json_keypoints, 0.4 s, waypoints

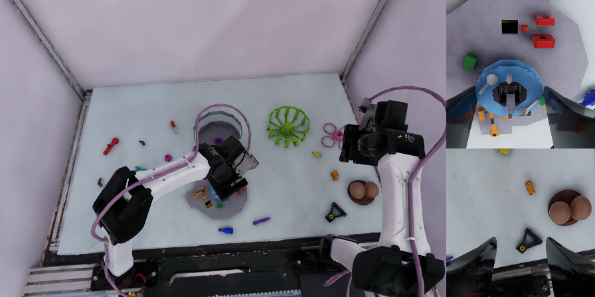R 251 -384 215, 49 -12 -86, -23 -97 0, 51. L 250 -2 53, 11 -26 -96, -90 -43 1, 71. Camera -91 5 923, 49 -2 -87, -7 -100 -1
{"right": {"points": [191.8, -369.3, 318.2, 259.1, -349.2, 214.7, 242.7, -417.9, 214.8]}, "left": {"points": [236.6, 29.1, 168.6, 208.6, -21.4, 54.0, 290.6, 17.7, 52.7]}}

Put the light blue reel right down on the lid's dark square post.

{"right": {"points": [191.8, -369.3, 318.1, 259.1, -348.7, 214.5, 242.5, -418.4, 214.6]}, "left": {"points": [236.3, 28.3, 162.8, 213.4, -19.2, 47.9, 285.6, 14.7, 47.1]}}
